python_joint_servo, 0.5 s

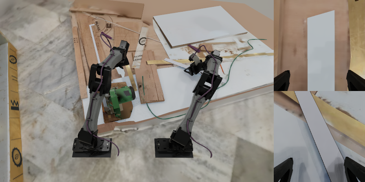R joints -29 157 140 -60 -41 -67, 544 -403 37, 47 50 -73, 69 -72 -4, 71. L joints -16 146 126 -49 -18 -36, 562 115 42, 41 19 -89, 39 -92 -2, 76. Camera -150 -4 903, 49 -2 -87, 0 -100 2
right.servo_j([-0.503, 2.735, 2.435, -1.039, -0.722, -1.165])
right.gripper.move(0.071)
left.servo_j([-0.288, 2.550, 2.195, -0.858, -0.306, -0.622])
left.gripper.move(0.076)

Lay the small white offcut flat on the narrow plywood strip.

right.servo_j([-0.494, 2.820, 2.503, -0.984, -0.680, -1.138])
left.servo_j([-0.292, 2.580, 2.124, -0.740, -0.312, -0.623])
left.gripper.move(0.075)
